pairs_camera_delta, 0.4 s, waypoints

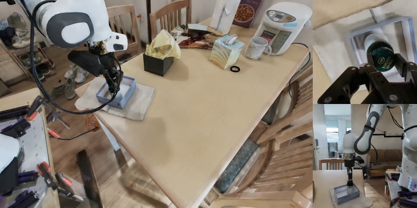R -185 -88 657, -1 61 79, -81 -46 35, 40. Camera 581, 0 -62 -78

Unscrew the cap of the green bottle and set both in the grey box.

position x=+8 y=+2 z=+7 rotation rx=-0.8 ry=+0.6 rz=+0.1 grip=-40
